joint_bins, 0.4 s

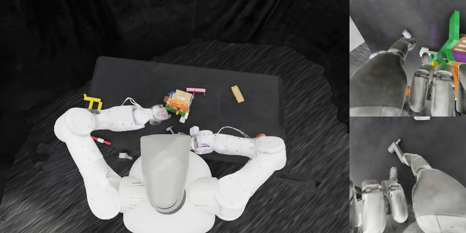R joints 65 -48 -23 110 141 -17 -2, 311 -24 52, 71 44 -55, 53 -85 1, 24, tips -44 -79 198, -42 -109 197, -24 -78 98, -3 -82 92, 18 -87 80. L joints 115 -28 -60 108 -99 -15 -6, 391 55 106, 14 -3 -99, 60 -79 11, 27, tips -45 75 197, -44 109 196, -25 75 101, -5 78 96, 15 80 86. Camera 42 -27 1288, 30 1 -96, 2 -100 -1

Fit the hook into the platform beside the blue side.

112 128 146 127 127 125 138 71 128 128 128 128 128 128 128 128 128 128 128 128 128 128 128 128 128 128 128 128 128 128 80 128 128 128 128 128 128 128 128 128 128 128 128 128 128 128
